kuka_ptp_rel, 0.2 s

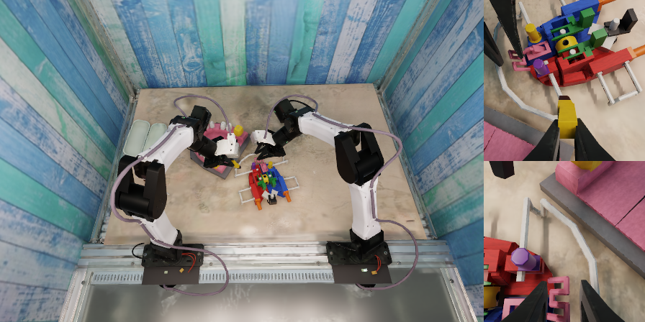R joints 28 124 93 -45 -43 -72, 348 10 66, -17 69 -71, 97 26 1, 24. L joints -17 96 71 -56 40 78, 283 110 124, -6 -64 -77, -99 12 -1, 12. Camera -176 59 924, 50 1 -86, -1 -100 -2

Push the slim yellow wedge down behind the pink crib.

R: PTP_REL {A1 -0.10, A2 0.94, A3 -0.06, A4 0.45, A5 -0.13, A6 -0.63}
R: GRIP(24.0)
L: GRIP(0.0)
